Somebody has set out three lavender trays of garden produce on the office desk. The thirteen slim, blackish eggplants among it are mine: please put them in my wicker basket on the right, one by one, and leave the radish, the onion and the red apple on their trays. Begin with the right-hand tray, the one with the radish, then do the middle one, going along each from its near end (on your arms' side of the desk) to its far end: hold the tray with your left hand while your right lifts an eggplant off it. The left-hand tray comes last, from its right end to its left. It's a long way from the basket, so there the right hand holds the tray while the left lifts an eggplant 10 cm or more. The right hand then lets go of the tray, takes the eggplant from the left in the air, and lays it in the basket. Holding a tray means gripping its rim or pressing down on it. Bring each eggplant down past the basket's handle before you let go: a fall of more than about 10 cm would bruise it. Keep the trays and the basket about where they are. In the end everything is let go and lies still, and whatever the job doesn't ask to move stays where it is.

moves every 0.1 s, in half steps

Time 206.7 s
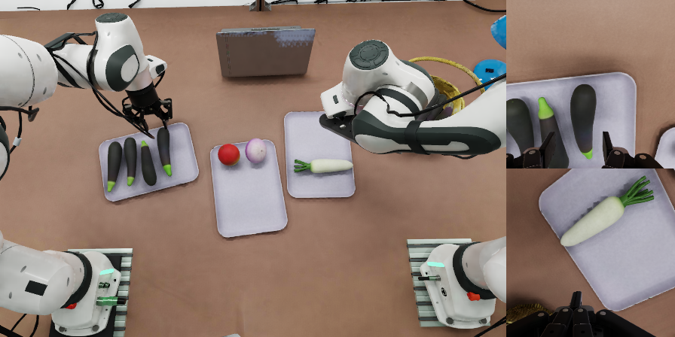C571 R568718356518598504416513553000e624587281 L423733366504596471599500514056e390596295

R412528491500506510500
R402530488502506512500
R418528489500506510500
R416528489500506510500
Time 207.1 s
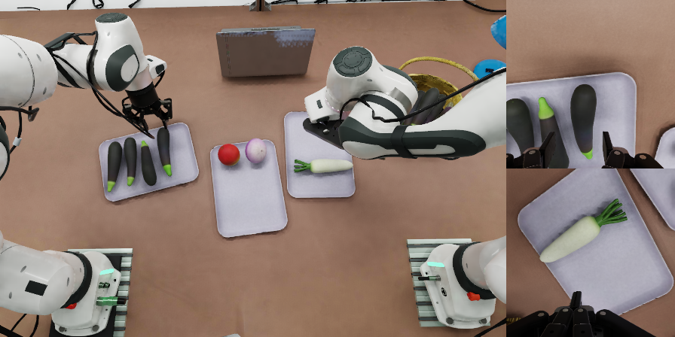C571 R557720355514599505415509553000e621588284 L423733366504596471599500514056e390596295

R412528489500506510500
R402528488502506512500
R418528489500506510500
R416528489500504510500
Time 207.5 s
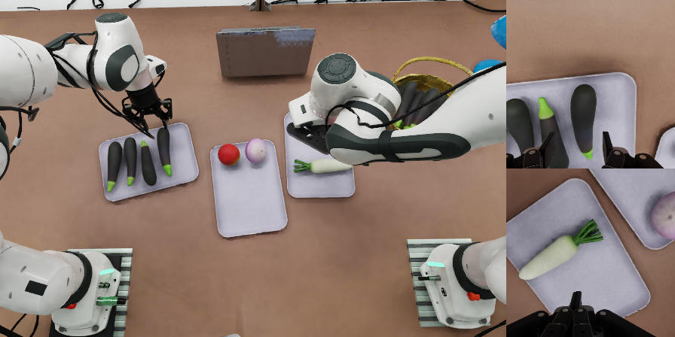C571 R544721352508599506415504552000e617590287 L423733366504596471599500514056e390596295

R414530491500504510500
R404530490502504512500
R420528491502506508500
R418530491502506508500
